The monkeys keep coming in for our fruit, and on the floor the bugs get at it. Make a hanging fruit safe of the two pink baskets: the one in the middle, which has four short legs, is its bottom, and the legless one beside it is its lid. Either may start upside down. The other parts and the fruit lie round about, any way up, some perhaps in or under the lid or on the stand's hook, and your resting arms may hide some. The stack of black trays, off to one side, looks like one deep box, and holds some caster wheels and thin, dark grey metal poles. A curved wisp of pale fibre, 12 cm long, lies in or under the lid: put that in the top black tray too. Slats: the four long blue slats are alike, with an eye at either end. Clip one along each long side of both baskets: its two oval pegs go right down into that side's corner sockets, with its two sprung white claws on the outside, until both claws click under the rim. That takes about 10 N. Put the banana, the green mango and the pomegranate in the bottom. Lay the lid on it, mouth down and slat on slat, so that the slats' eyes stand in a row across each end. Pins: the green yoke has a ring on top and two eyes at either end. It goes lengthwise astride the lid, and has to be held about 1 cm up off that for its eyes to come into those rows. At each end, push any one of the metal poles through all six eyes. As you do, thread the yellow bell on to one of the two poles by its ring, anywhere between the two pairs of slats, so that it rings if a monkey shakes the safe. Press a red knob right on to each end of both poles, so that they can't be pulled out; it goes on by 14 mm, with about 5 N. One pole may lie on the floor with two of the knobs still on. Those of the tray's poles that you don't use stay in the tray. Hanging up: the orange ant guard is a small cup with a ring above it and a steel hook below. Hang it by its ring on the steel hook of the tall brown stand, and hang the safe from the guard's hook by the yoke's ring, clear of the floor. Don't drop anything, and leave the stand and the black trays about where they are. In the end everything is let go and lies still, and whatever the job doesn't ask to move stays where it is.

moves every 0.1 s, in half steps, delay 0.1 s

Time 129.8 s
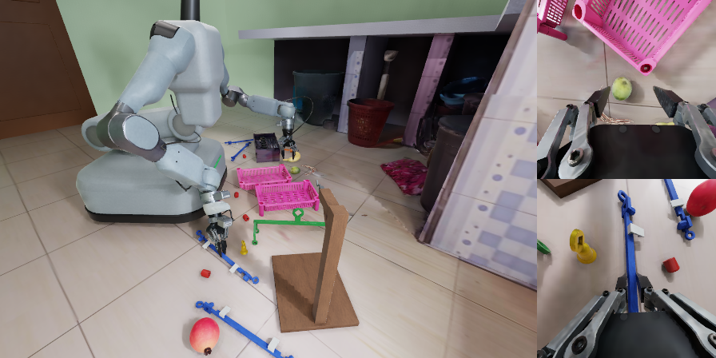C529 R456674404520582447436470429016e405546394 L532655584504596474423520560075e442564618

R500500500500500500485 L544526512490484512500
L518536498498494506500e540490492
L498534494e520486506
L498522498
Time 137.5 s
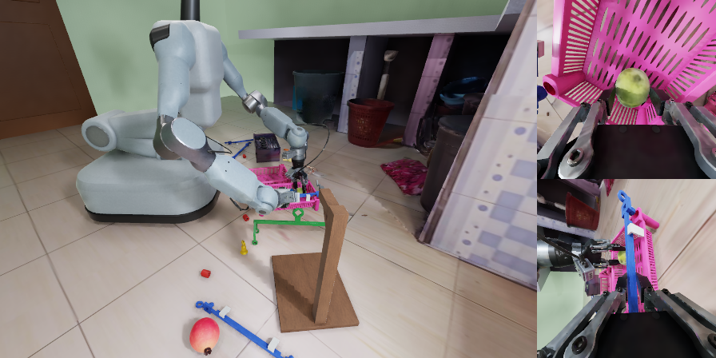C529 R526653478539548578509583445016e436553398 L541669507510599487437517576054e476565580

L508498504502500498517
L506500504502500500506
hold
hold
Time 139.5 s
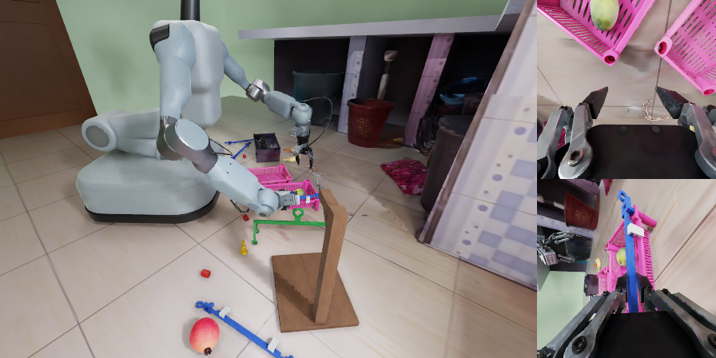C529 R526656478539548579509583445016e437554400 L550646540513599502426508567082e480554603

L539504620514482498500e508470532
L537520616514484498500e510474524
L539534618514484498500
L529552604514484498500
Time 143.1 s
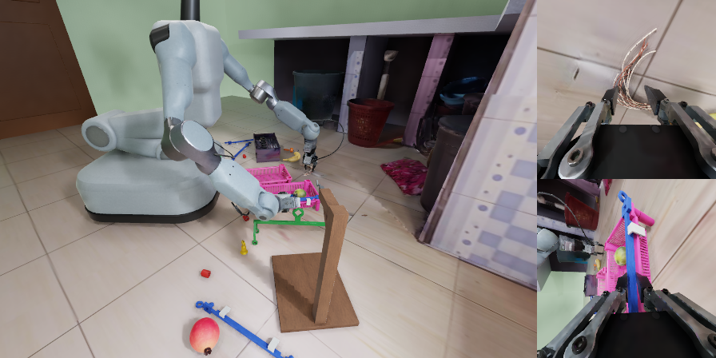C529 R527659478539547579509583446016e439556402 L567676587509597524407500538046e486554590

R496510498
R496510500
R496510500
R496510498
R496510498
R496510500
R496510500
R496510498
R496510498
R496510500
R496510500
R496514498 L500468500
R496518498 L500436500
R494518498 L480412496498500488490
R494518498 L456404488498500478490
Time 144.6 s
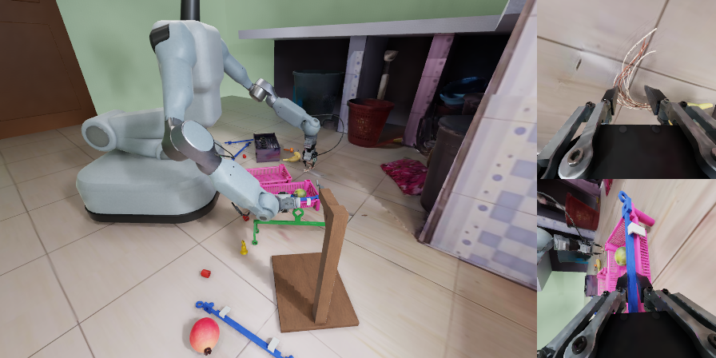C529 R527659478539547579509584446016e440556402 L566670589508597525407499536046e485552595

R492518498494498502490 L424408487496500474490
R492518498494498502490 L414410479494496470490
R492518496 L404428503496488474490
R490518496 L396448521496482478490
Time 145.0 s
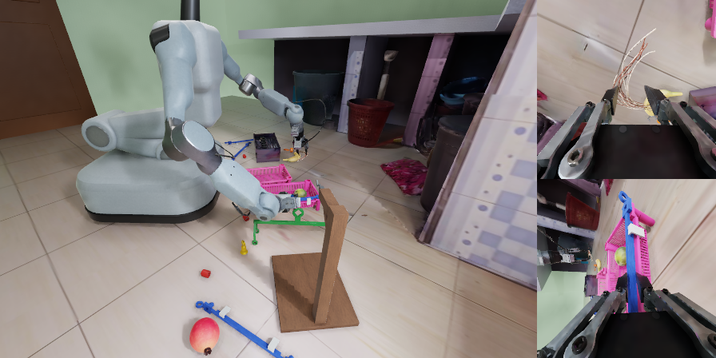C529 R527659478539546579510584446016e440556402 L554651592525593526406517530046e467549622

R490518496 L390468543498476484490
R490518496 L386482559498472488490e360516535
R490518496 L395486571498472492490e342538511
R490518496 L393488583496470496490
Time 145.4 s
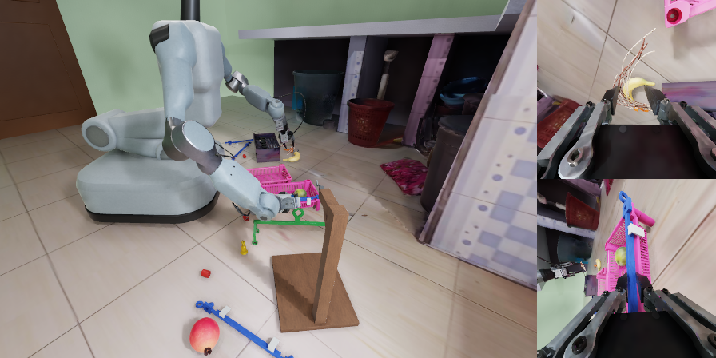C529 R527659478539547579510584446016e440556402 L531642603532589531405530511046e443546636

R490518496 L411480597500476500490
R490518496 L425476605502480506490e418464525
R490518496 L441472614502486512490e442456526
R490518496 L447472620502488516490
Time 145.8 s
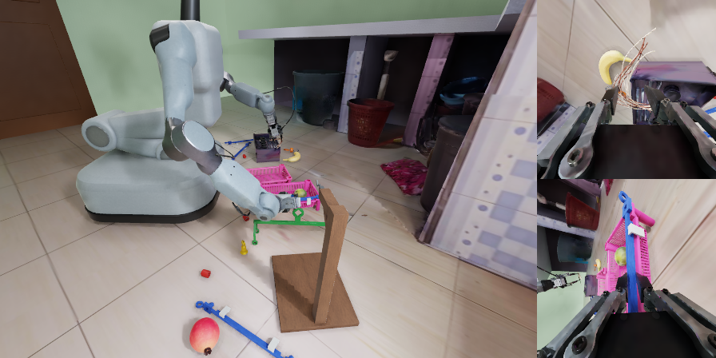C529 R527659478539547579510584446016e440556402 L516639620527590535405530496046e422545639

R490518496 L455468630504490518490
R490518496 L455470630504490520490
R490518496 L453450608506502520490e486424532
R490518496 L449432584506516522490e488400536
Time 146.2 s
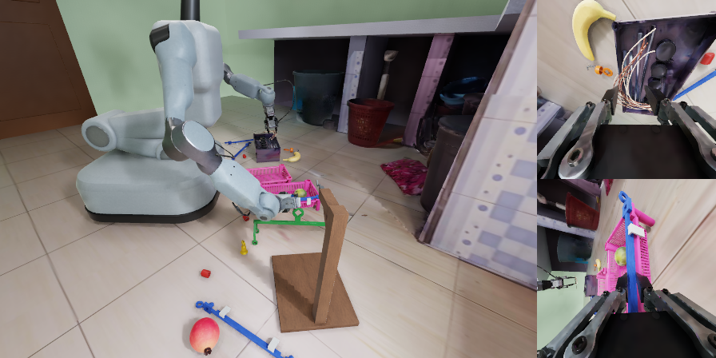C529 R527659478539547579510584446016e440556402 L504631647510592537402515490046e417529647

R490518496 L435462573496520518490
R490518496 L423498577488518512490
R490518496 L411556567486518512490
R490518496 L414594553488520510490
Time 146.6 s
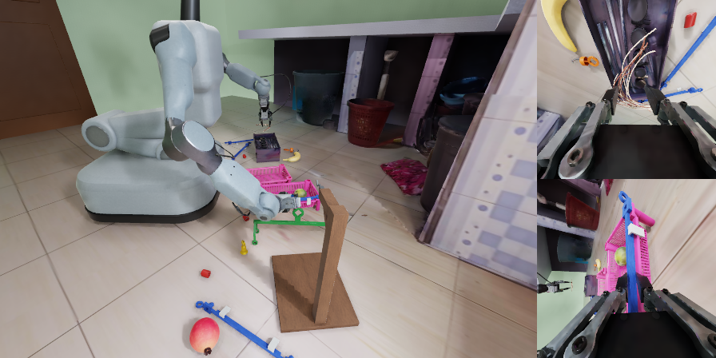C529 R527659478539547579510584446016e440556402 L492626661506595531400505505046e410514651

R490518496 L432604535492516508490
R490518496 L450596524494508508490
R490518496 L476570514498504504490e522518500
R490518496 L490550510e516522498
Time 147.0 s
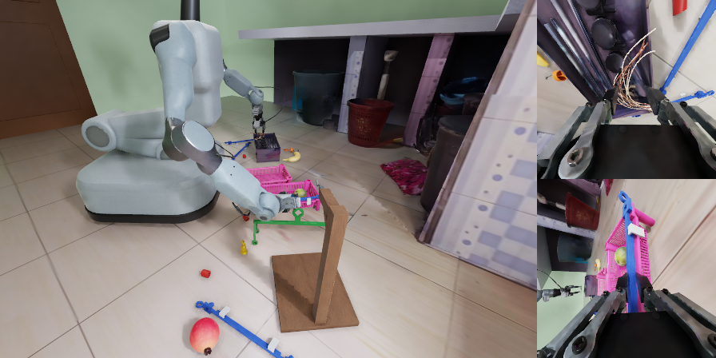C529 R527659478539547579510584446016e440556402 L482645666505597525401501515046e407516650

R490518496 L496530506
R490518496 L496520504
R490518496 L498510502500500500514
R490518496 L496504502500500502508
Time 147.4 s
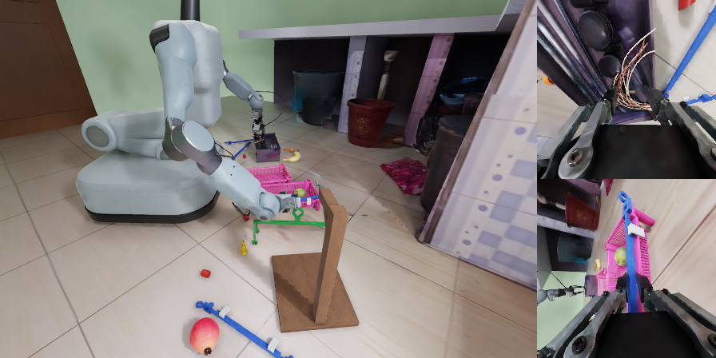C529 R527659478539547579510584446016e440556402 L481650667504597525401501515046e409519649

R490518496 L498502502500500502506
R490518496 L498502502
R490518496 L496502502
R490518496 L494502502
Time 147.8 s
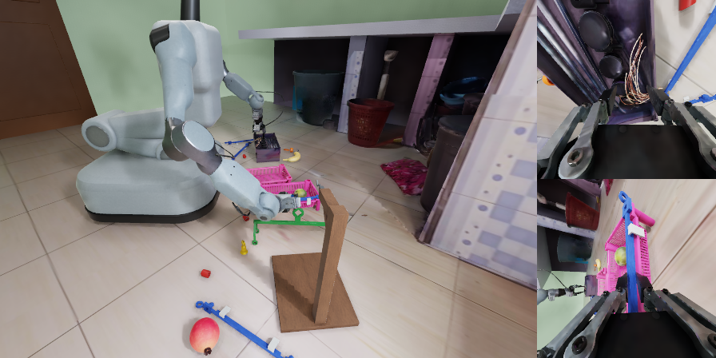C529 R527659478539547579510584446016e440556402 L481650667504597525401500515053e409520649

R490518496 L494502502
R490518496 L496502502
R490518496 L496502502
R490518496 L496502502
R490518496 L496502502
R490518496 L496502502
R490518496 L496502502
R490518496
R490518496
R490518496
R490518496
R490518496
R490518496
R492512498496498502514 L500468492
R494508498496498502505 L498436484
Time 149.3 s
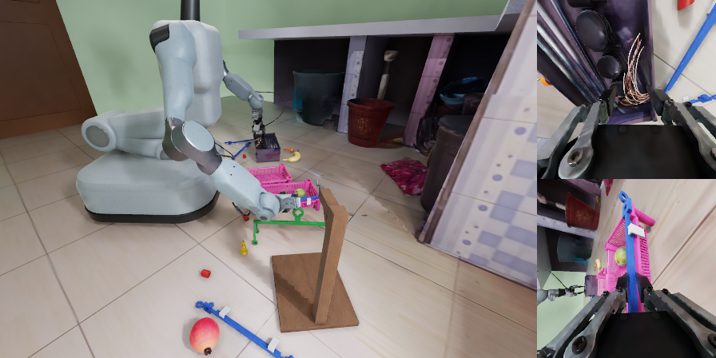C529 R527659478539547579510584446016e440556402 L480650667503597525401500514053e408518650

R496504498 L498430484502506500500
R496502498 L488442488504510502500
R498498498 L464476510510520506471
R500494500 L452504528516530508471
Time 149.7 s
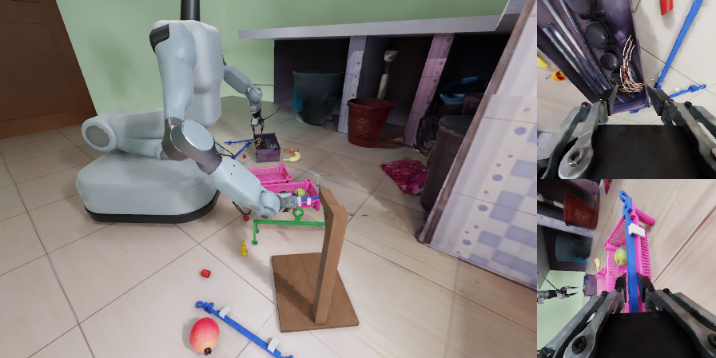C529 R527658478538548579510583445019e440555401 L478638666504596528402498520049e405509651

R498492498 L436522537518534512480
R498490496 L436524539518534512495
R488474478 L434526539518534512500
R478458460 L432526541518534512500
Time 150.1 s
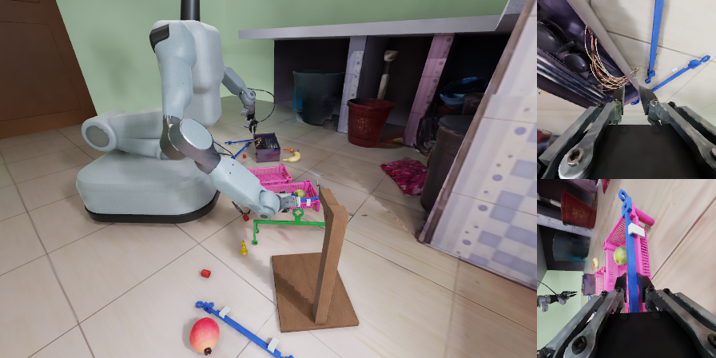C529 R526658476538550578509582443019e439553399 L467642675506591540411487543025e403506651

R472444474512504504505 L432526545518534512500
R470436506520508510505 L432526545520534512500
R460436532528510516500 L432526547520534514500
R460434540532512518500 L432526545518534514500
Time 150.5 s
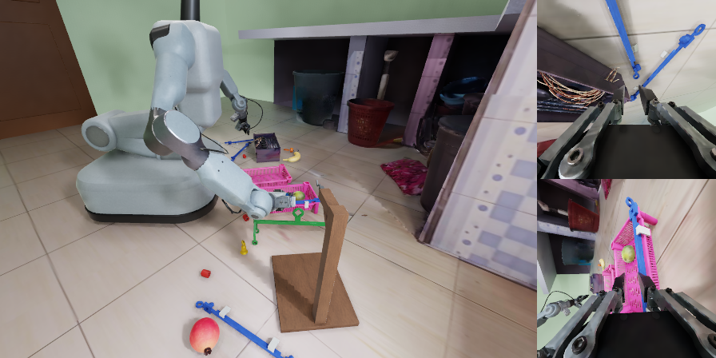C529 R520649470539546580501586450024e433547393 L455647684511586551426473562025e403503651

R464442540528510516500 L434524549520534512500
R472450536524508512500 L432524547520534512500
R484460526518506508500 L434526547520534512500
R488470520512504504500 L434526549520534512500
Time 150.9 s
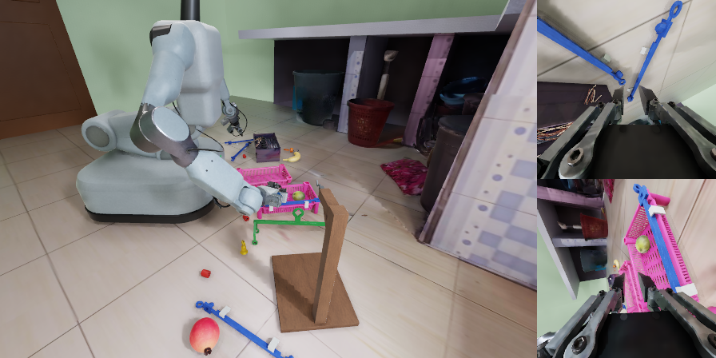C529 R513640475541536584487593466024e427544390 L442652694519579559447458574025e404505651

R498480514508502500500 L442528548518530510500
R502488510 L448528548518526508500
R506490508e514494496 L474528542512516504500
R506490506e514492494 L494528536504504502500
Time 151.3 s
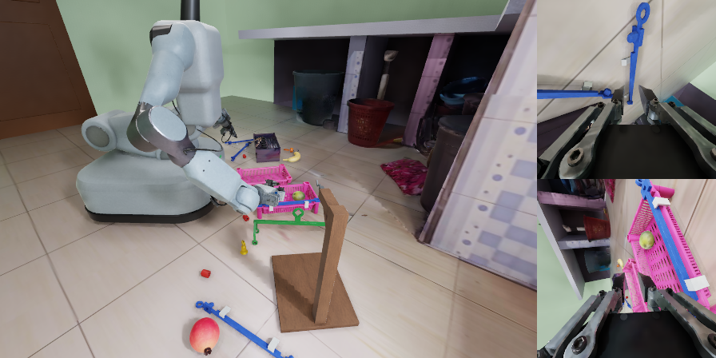C529 R511638477541534584485594469024e426544390 L431657702527573563467445577025e398513648

R506490506 L512518530
R506490506 L510512520
R506490506 L502508508
R508488506 L502502502
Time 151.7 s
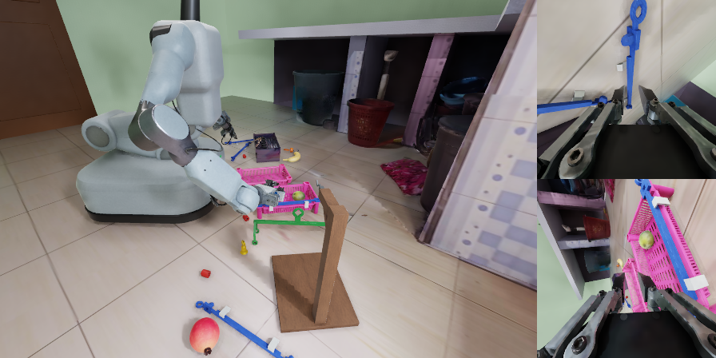C529 R511638477541534585485594469024e428543389 L432661707527572564468444577025e396518646

R508490506
R506490506
R506490506
R506490506
R506490506
R506490506
R506492506
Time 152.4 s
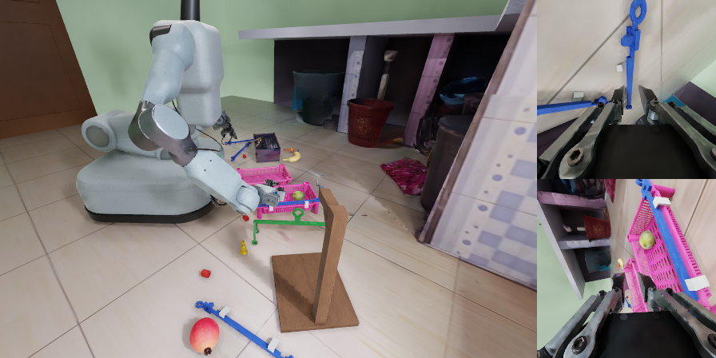C529 R511638477541534585485594469024e428543389 L431661707527572564468444577025e396518646

R504494504
R502494504
R502496502
R502496502
R502498502
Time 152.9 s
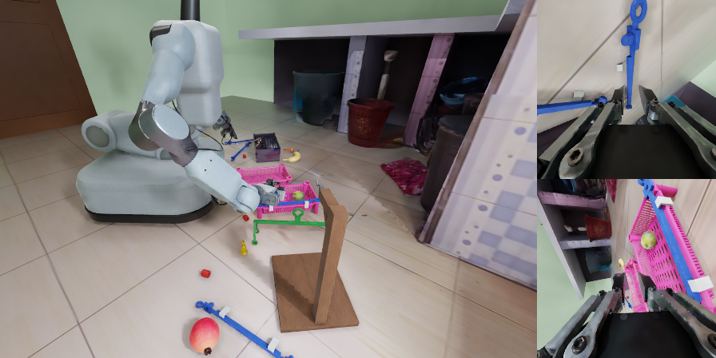C529 R512637478541533585486594470024e428543389 L432661707527572564468444577025e396519646

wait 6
L508518516
L516536530
L514536540
L510532542
L506526536
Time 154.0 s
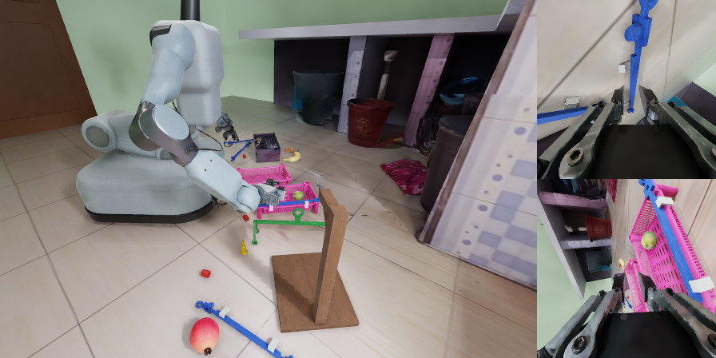C529 R512637478541533585486594470024e428543389 L435668711528573563468445577025e396526643

L504520528
L504516526
L502518524
L500512518
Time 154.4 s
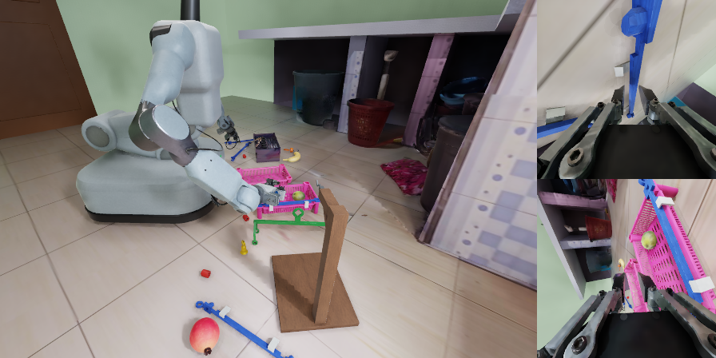C529 R512637478541533585486594470024e428543389 L437673716528572563468445577025e398533641

L498508514
L498504508500500502474
L496500504500500502474
L496500502500500502485
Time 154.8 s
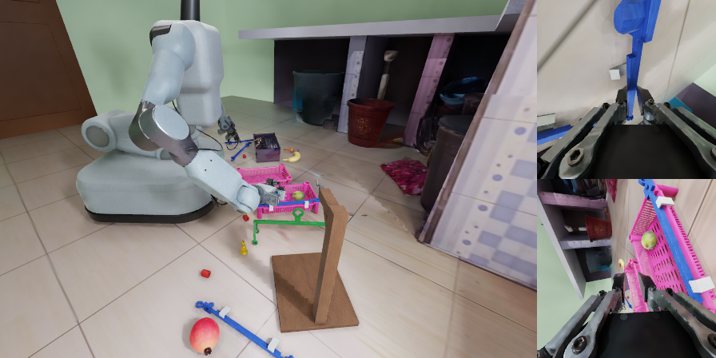C529 R512637478541533585486594470024e428543389 L437674718527572564468444577016e399536640

L496500500500500500485
L496500500500500500485
L496502500
L496502502
L496500502
L496500500
L496500500
L496500500
L496500502
L496500502
L496500500
L496500500
L496500502
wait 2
R492488510506504506500 L496468500
R482476522514508512500 L498438500
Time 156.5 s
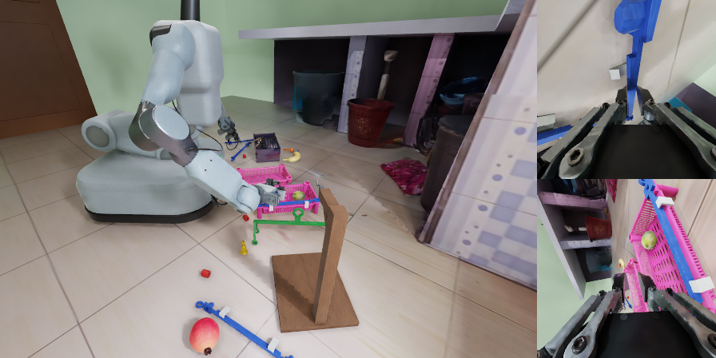C529 R512636478542532585485595471024e427543389 L437673718527572564468445577016e399533641

R462462538524510518500 L518420476492496496490
R452454548532512522500 L536420442480490492490
R448450554534514524500 L549420414472486488490
R450448554534514524500 L551422412472486488490
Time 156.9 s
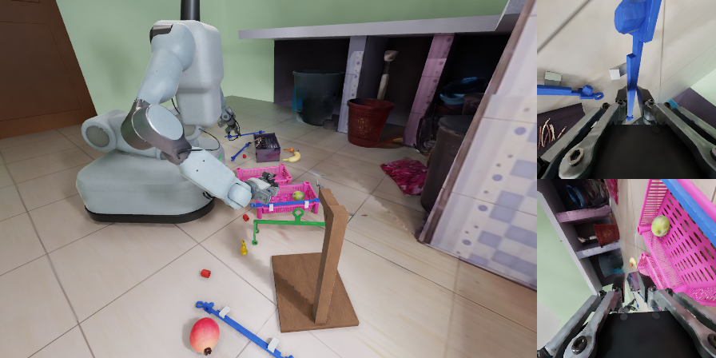C529 R507628485547522586472595491024e423542389 L440657713526576560460452578016e402514649

R466470534520506514500 L533458430480494494490
R466470532520508514500 L527458426476494494490
R462456540528514520500 L531432418468486490490
R446448556534514524500e480498500 L557398406462482484490e332436451
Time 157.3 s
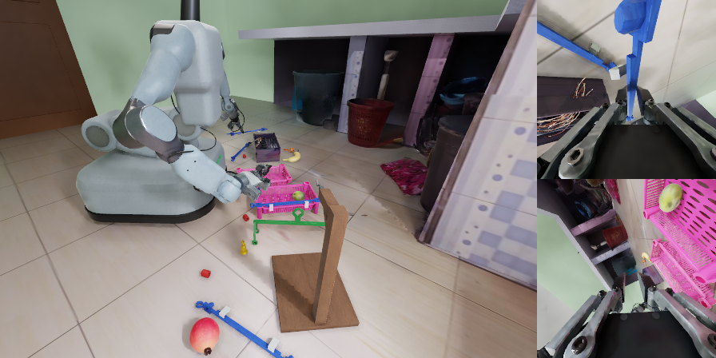C529 R500620492552512584460591511024e419542389 L446647699525584548451468581016e409496652

R450446556534514524500e482502502 L575376403460484478490e329446435
R456452556532512522500 L581382411462488474490
R462456554530512520500 L569404409462490478490
R486472548518508512500 L557418408462492482490e422504449
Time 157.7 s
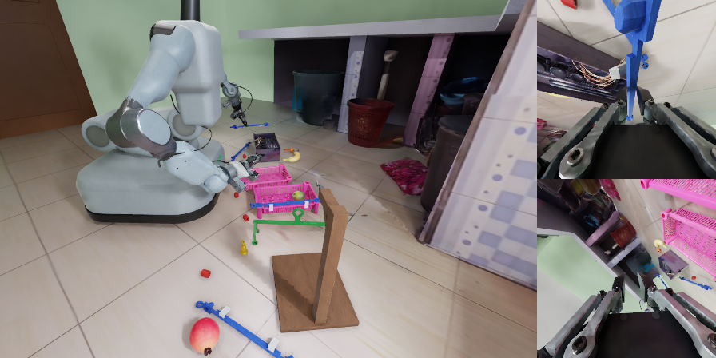C529 R492610503560502580449578536024e415543390 L457627679532591526440498580016e382486642

R504488542506502506500 L551428402462492484490e426524451
R514494528 L555444396460492484490
R512496518 L555458390460494484490
R506500508 L543476384460494488490e480530484
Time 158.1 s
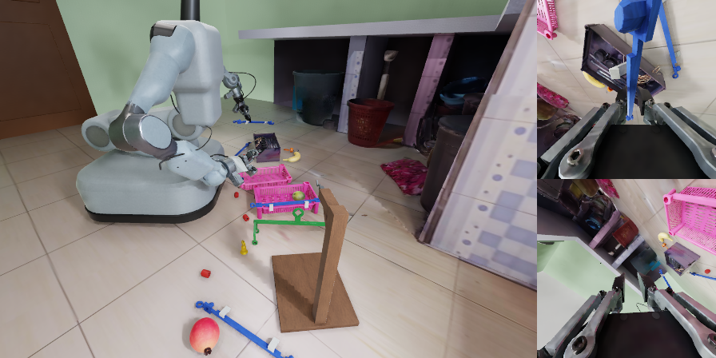C529 R493607510562500579447574542024e414546392 L466615658540592501436527572016e370488635

L535488376458496490490e486534490
L535494372458496490490
L531496372458496492490
L529496368458498490490
